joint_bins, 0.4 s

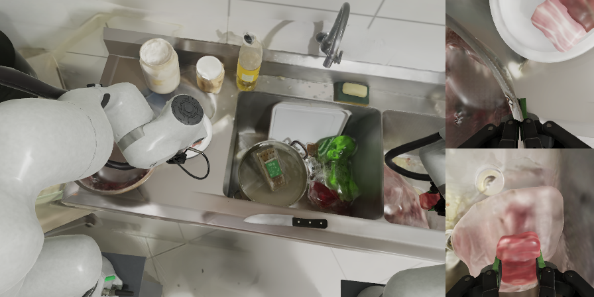R joints -16 29 -7 -147 41 175 24, 345 -595 233, 0 0 -100, -99 -10 0, 43. L joints 16 -4 -47 -156 22 142 -39, 333 244 384, 2 32 -95, -15 -94 -32, 5. Camera -13 43 1343, 38 2 -92, 11 -99 2

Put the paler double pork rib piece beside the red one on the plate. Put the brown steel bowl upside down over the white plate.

127 128 129 128 127 129 129 9 130 127 126 128 127 129 129 1
